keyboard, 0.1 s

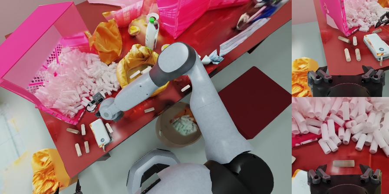R -265 850 283, -38 87 32, 65 1 76, 84. L -361 775 -117, -27 61 75, 94 0 34, 90. Camera 907, 0 92 39, 100 0 0

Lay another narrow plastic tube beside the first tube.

R> a1 f2 w1
